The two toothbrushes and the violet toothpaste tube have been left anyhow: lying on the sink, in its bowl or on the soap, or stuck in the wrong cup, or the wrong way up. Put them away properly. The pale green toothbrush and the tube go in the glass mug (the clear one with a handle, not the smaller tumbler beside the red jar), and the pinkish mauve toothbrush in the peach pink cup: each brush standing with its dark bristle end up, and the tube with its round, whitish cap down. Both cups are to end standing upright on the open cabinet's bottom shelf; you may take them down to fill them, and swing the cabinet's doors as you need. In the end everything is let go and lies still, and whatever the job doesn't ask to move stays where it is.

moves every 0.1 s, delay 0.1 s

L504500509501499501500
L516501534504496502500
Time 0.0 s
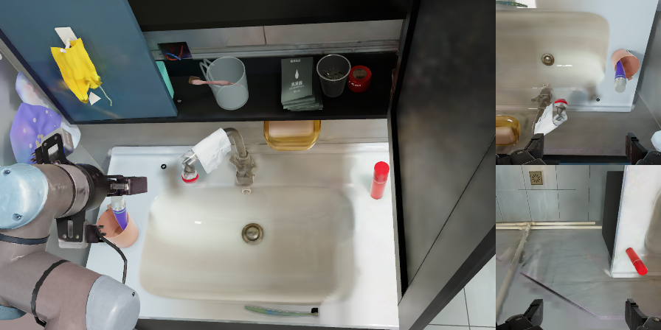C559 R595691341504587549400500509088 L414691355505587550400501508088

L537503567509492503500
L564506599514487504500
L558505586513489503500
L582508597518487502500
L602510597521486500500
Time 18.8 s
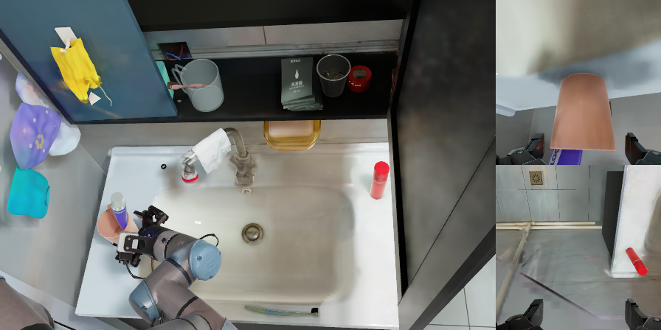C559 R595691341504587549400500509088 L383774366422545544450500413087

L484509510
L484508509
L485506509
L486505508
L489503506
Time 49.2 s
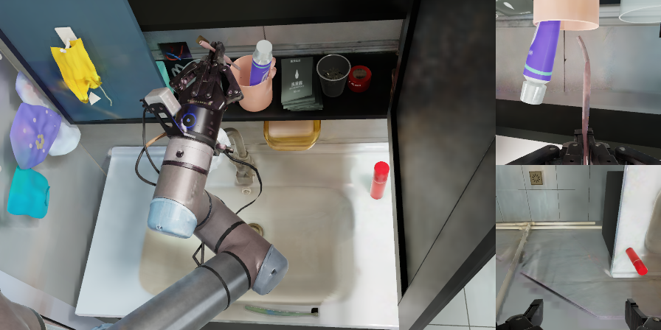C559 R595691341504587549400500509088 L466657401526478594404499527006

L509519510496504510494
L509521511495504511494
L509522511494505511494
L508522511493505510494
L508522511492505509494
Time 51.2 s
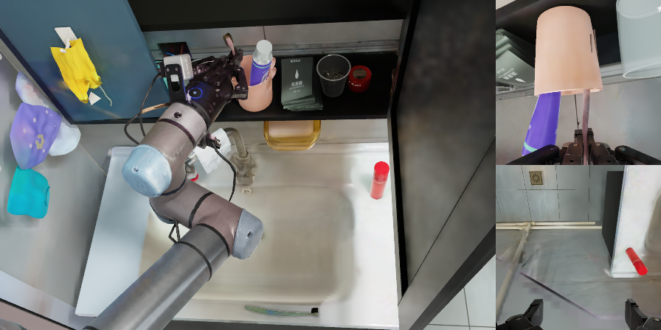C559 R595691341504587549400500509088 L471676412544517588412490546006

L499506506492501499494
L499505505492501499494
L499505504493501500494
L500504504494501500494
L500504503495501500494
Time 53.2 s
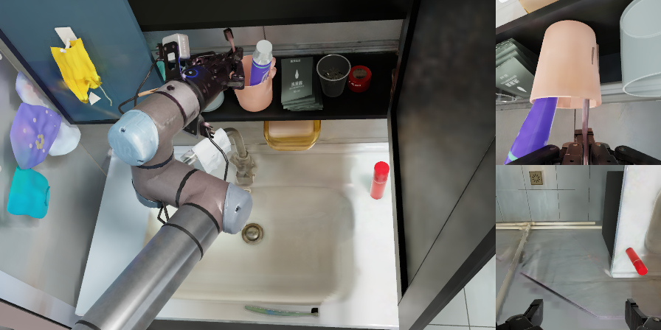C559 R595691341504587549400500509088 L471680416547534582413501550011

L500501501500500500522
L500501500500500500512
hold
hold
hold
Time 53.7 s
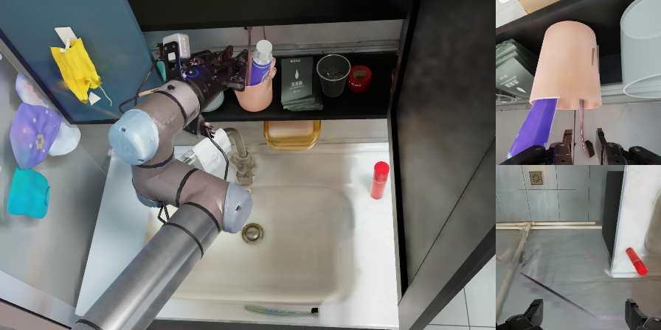C559 R595691341504587549400500509088 L471680416547534582413501550028

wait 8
L499499498
L498500495502500499500
L496500490503500498500
L494500486505500497500
L493500483506501496500
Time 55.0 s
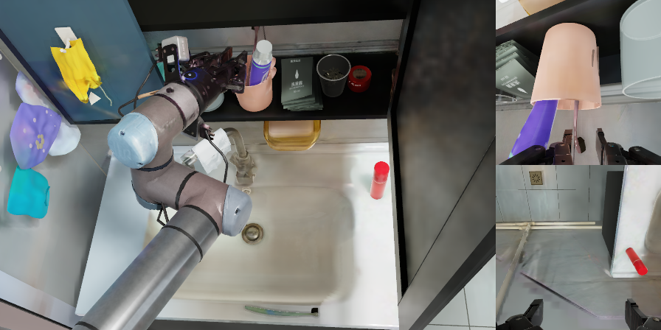C559 R595691341504587549400500509088 L470680414547531582413501550028

L493501481507501496500
L495502480509504497500
L497503480510506498500
L499502484508505499500
L501503486509507500506
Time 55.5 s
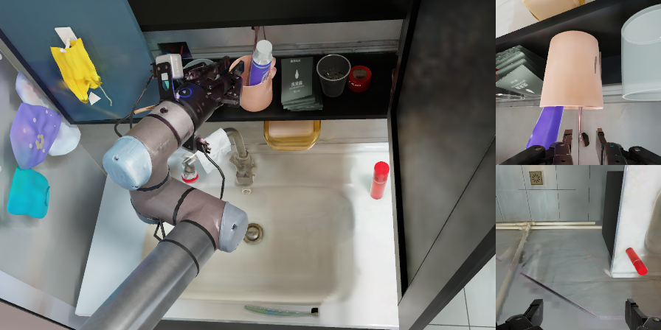C559 R595691341504587549400500509088 L469680409551524583415499553028

L503504487510508501506
L504504488510508502506
L506506490510508503509
L506506491510506503505
L507506492510505503500
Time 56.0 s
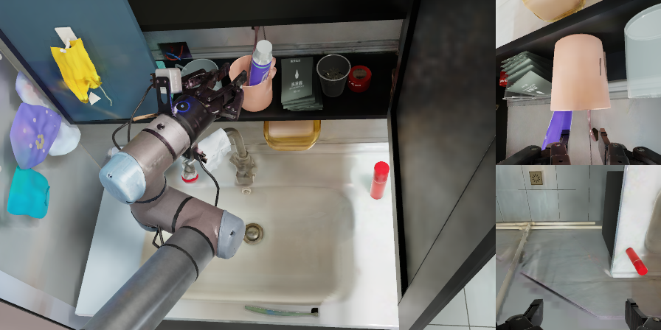C559 R595691341504587549400500509088 L470681405557516580419492559034

L506506493509504502500
L507505494509503502505
L507505495509502501500
L507505496508501501500
L506505497508500501500
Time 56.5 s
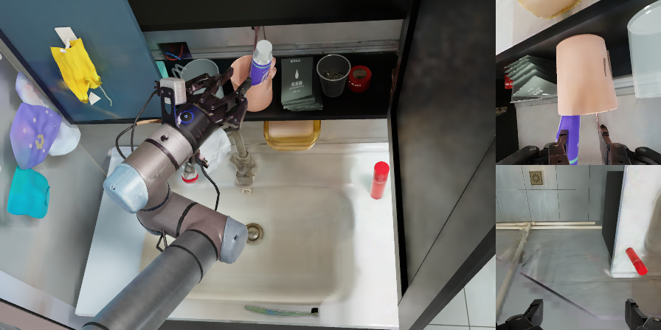C559 R595691341504587549400500509088 L472682403560509580422484560041

L506504498507499501500
L505504498506499501500
L505503499505499501500
L504503499504499501500
L504503499504500501500
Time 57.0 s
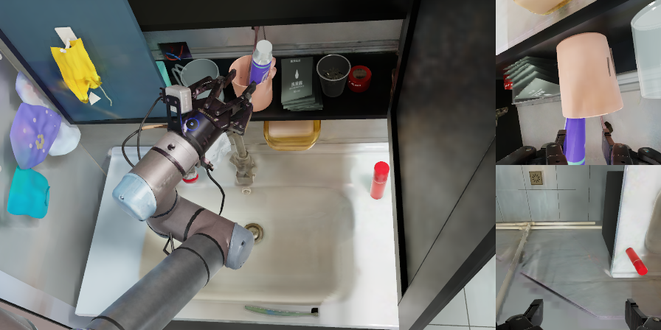C559 R595691341504587549400500509088 L474683402559504581421480559042

L504503499504500501500
L504503499504499501500
L503503499504499501500
L503503499504499500500
L503503499504499500500
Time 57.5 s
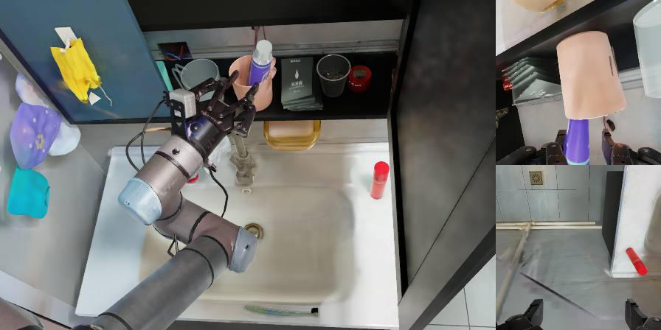C559 R595691341504587549400500509088 L475683402558501581421477557042

L504503499504499500500
L504504499504499501500
L504504499504499501500
L504504500504499501500
L503503500503499500500
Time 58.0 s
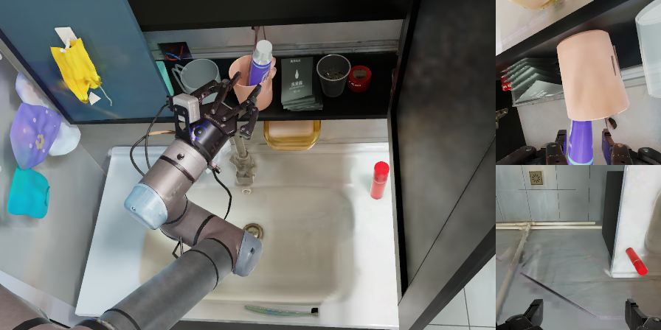C559 R595691341504587549400500509088 L476684401558498582421474555042

L502502500
hold
hold
hold
hold
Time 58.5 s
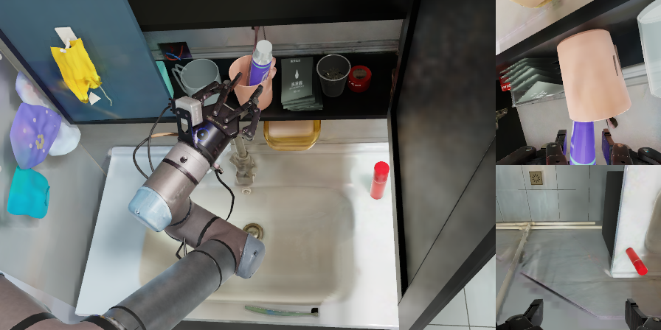C559 R595691341504587549400500509088 L476684401557496582420473554042

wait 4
L501500502501501500500
L502500504
L505500509502502499506
L507499512503502499506
L509499515503502499506
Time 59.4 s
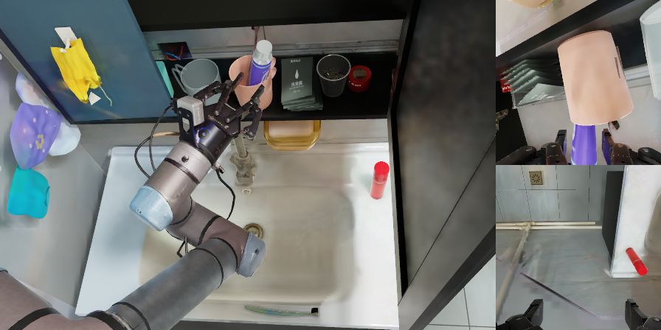C559 R595691341504587549400500509088 L477685403558496581421473555042

L510498516503501499506
L510498516
L510498516
L510497515
L510497515
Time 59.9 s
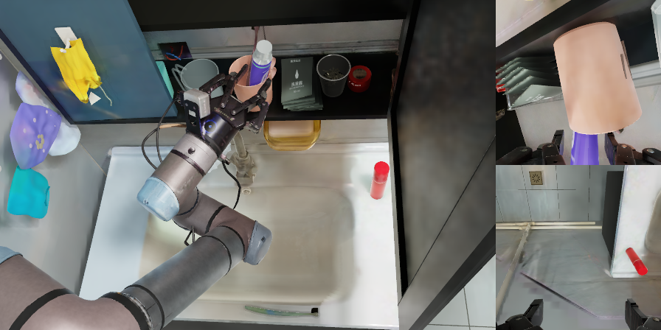C559 R595691341504587549400500509088 L481685408559493581421473555048

L508497512
L506498508
L503499505500500500460
L502499503500500500460
L501499501500500500460
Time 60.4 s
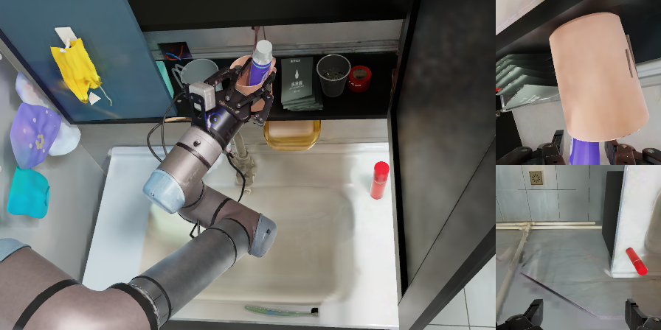C559 R595691341504587549400500509088 L482684410559493581421473555048

hold
L500499500500500500466
L500499500500500500469
L500499500500500500470
L500499500500500500470
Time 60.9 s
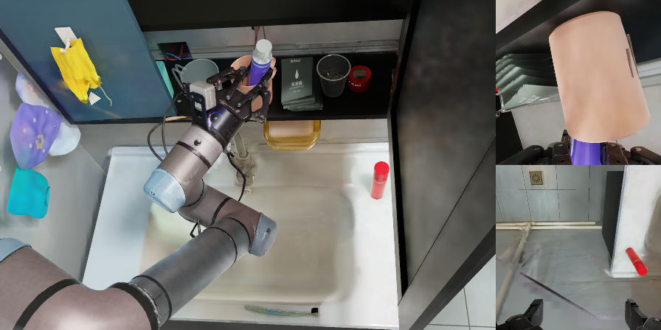C559 R595691341504587549400500509088 L482684410559493581421473555031

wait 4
L500497499500502501490
L500495499499503502490
L501489498499506504490
L500485497499508506490
L501481495501508507490
L501479494503507507490
L502478492507504505490
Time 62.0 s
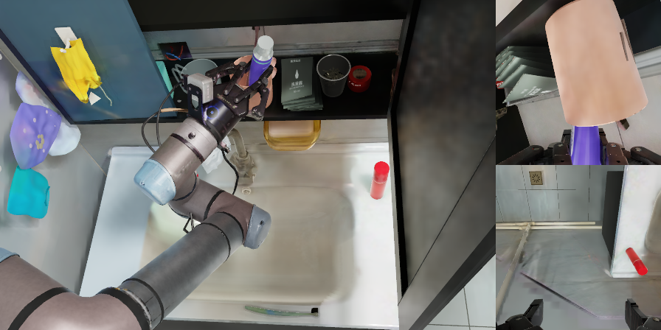C559 R595691341504587549400500509088 L483679409565497576427468561031

L502478491510501503490
L502478489513498502490
L503478488515497501490
L503479488516496500490
L503480487516495500490
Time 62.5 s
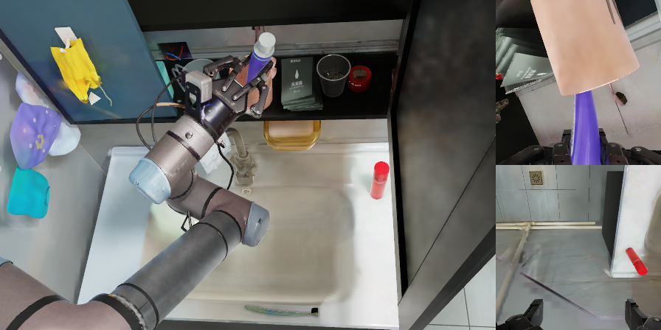C559 R595691341504587549400500509088 L484673406565489576428460556031

L503480488516494499490
L503481489515493498490
L502480490513492496490
L501479491512490495490
L500479491511489493490
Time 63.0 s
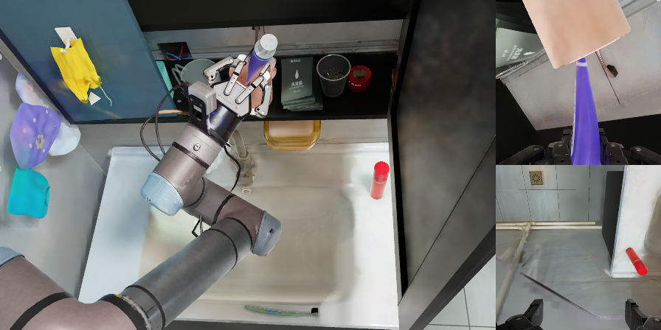C559 R595691341504587549400500509088 L484666403559475577423453544031

L500479492510489492490
L499480492509489490490
L498481493508489489490
L498485495506492491490
L498491497504494494490
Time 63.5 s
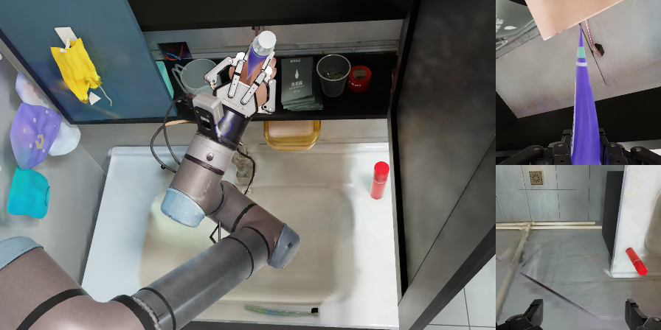C559 R595691341504587549400500509088 L484659400547463580415457530031

L499496499502497497490
hold
hold
hold
hold
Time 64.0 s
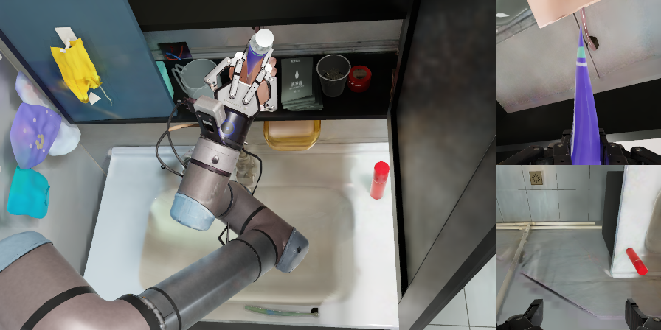C559 R595691341504587549400500509088 L484658400544460581413459527031

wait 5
L497497499501499495490
L493494498501498490490
L488494499501499483490
L484496499500500478490
L480498500499502475490
L478500501499504472490
L476501501499505471490
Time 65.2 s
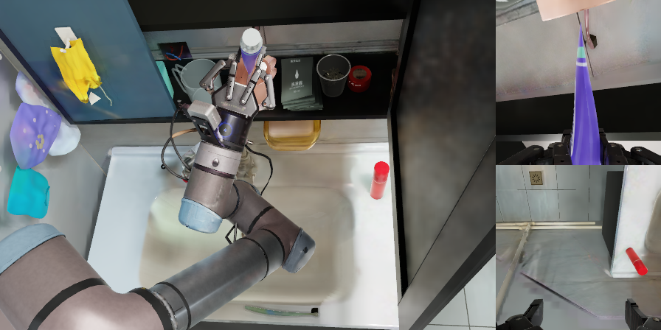C559 R595691341504587549400500509088 L480657400535452581406477527031

L475502502499505470490
L474503502498505470490
L474503502498505470490
L474503502498505470490
L474503502498505470490
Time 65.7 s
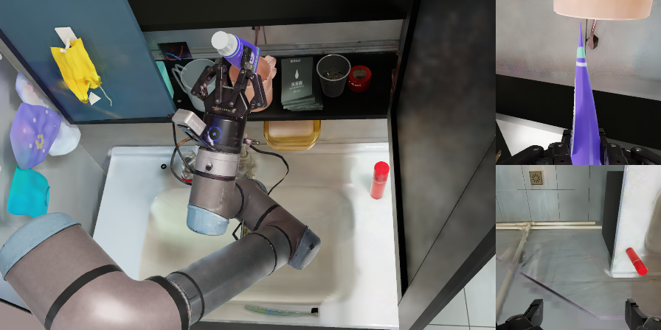C559 R595691341504587549400500509088 L472658400523445580405507532031

L475503502498505470490
L475503502498505470490
L481503502497512466490
L487502501496519462490
L492502501495530451490
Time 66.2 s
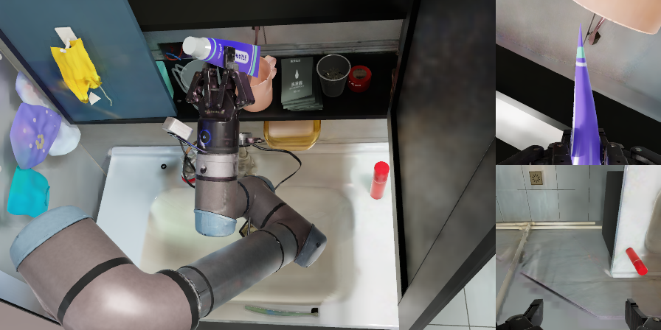C559 R595691341504587549400500509088 L465658401510441580416538538031

L496501500494540442490
L498501500493547434490
L499500500493552429490
L500500500493553427490
L500500500492555425490
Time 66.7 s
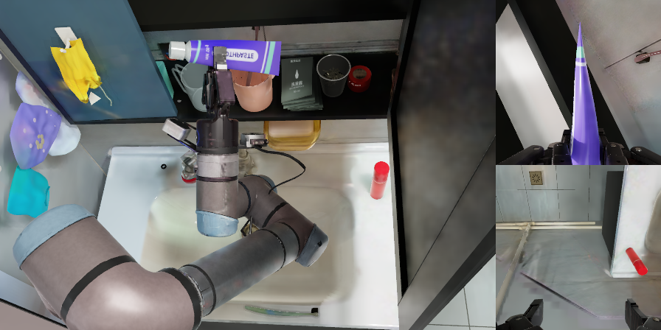C559 R595691341504587549400500509088 L464659401509441580475577559031

L500500500493551430490
L499500500493547435490
L497501501495537448490
L495502501496526462490
L491504503497519470490
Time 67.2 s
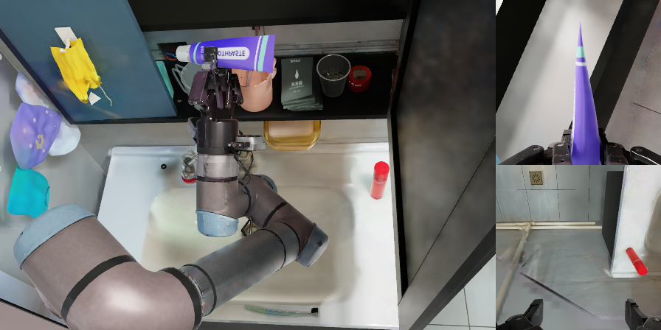C559 R595691341504587549400500509088 L464659401508441581555570546031

L486506504497514474490
L483507505497512474490
L481508505497512473490
L480509506497512473490
L480509506497512474490
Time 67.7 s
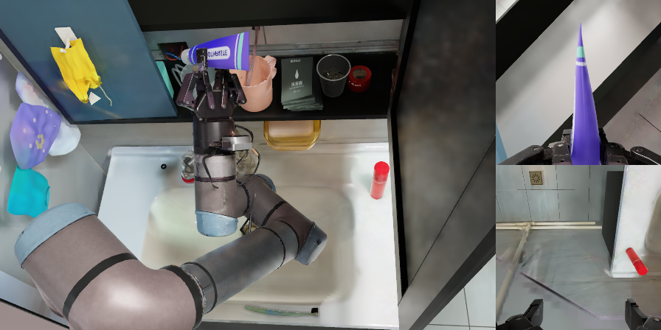C559 R595691341504587549400500509088 L460661402504442582575555536031

L484507504498509479490
L485507504498508481490
L486507504498508482490
L486507504498507483490
L486507504498507483490
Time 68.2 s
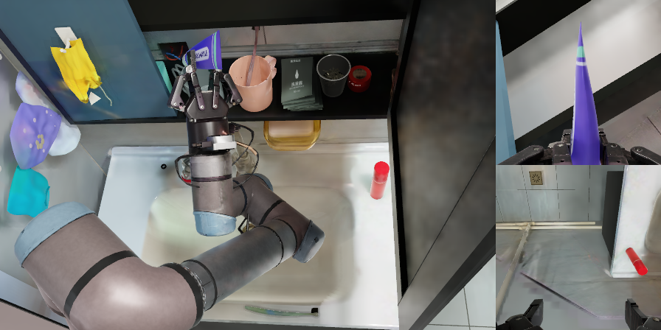C559 R595691341504587549400500509088 L455663404499444583590536526031

L487506504498507484490
L488506503498507485490
L489505503498506486490
L490505503498506488490
L490504502498505489490
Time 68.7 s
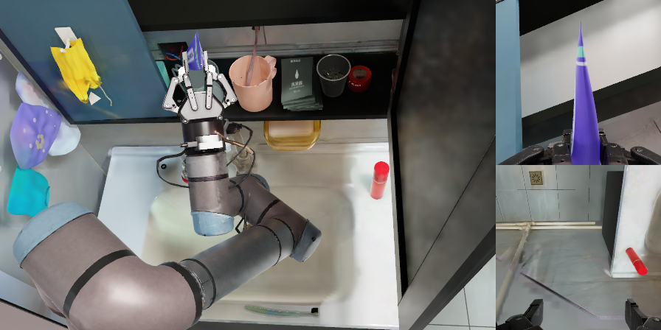C559 R595691341504587549400500509088 L452665405497446584596523519031

L491503502498504490490
L491503501499504490490
L492503501499504491490
L493502501499503492490
L493502501499503493490
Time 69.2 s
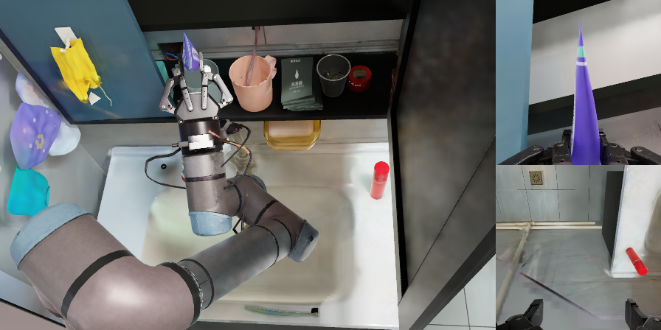C559 R595691341504587549400500509088 L450665405495447585598514514031

L494502501499502494490
L494501501499502494490
L494501501499502495490
L495501501499502495490
L495501501499502495490
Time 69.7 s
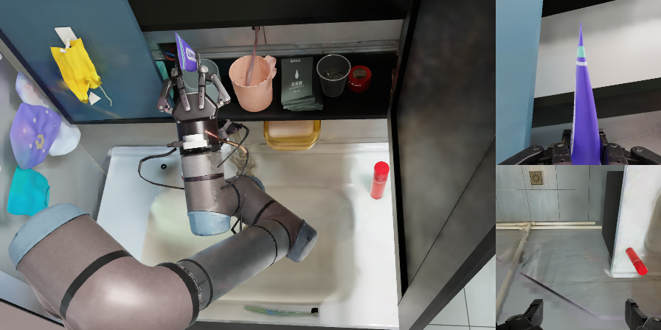C559 R595691341504587549400500509088 L449666406494449586599509512031

L495502501499502495490
L495502500500502494490
L494502500500502494490
L494501500500502494490
L494502501499502495490
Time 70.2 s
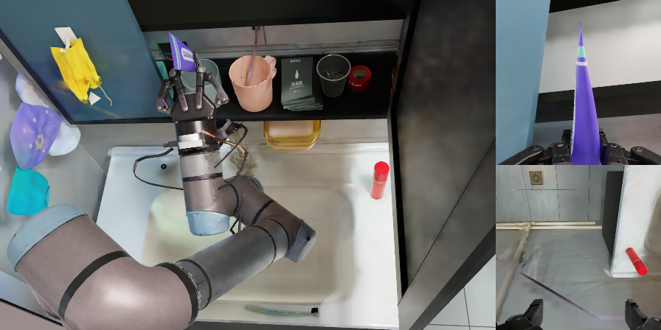C559 R595691341504587549400500509088 L448666406493449586599503510031

L495502501499502496490
L496501501499501497490
L497500500
L498500500
hold
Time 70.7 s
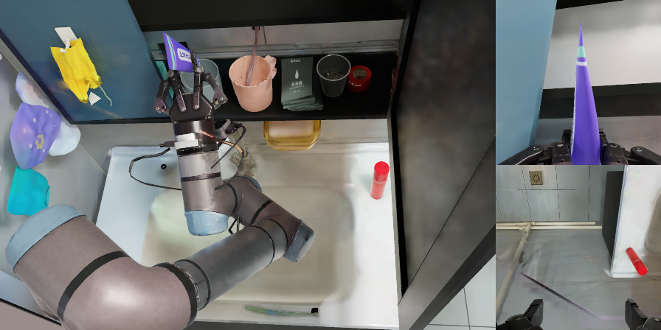C559 R595691341504587549400500509088 L447667407493450586600500508031

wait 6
L501502501
L501505502499500501490
L502510504497500501490
L503515506496500502490
L503519508494500502490
L503521509494500502490
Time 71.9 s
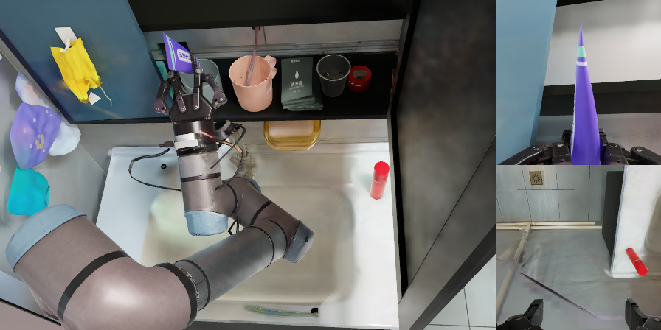C559 R595691341504587549400500509088 L447669407493452588600500508031

L503522509493500502490
L503522509494499501490
L502521508494498501490
L502520508495498500490
L502516506496498500490
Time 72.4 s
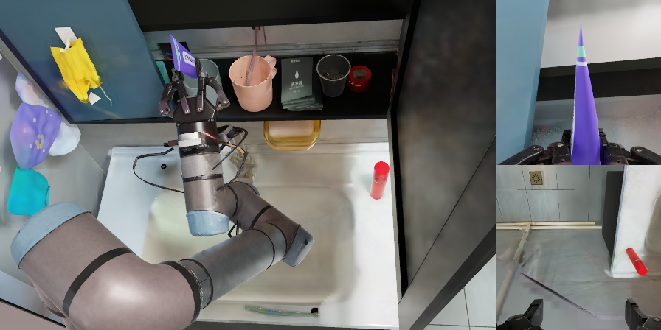C559 R595691341504587549400500509088 L447675410493458590600502509031

L502515505496498500490
L502514505496498499490
L502512504497499499490
L502513504497499499490
L502512504497499499490
